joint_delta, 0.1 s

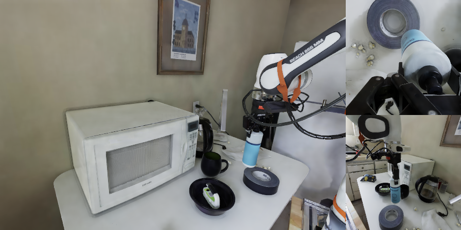R joints -19 -27 -19 -157 -15 136 9, 311 -238 257, 5 -8 -100, 58 81 -4, 59. Camera 173 548 544, 59 -76 -28, -78 -62 4

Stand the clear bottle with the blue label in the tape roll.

R436422449419447527433461
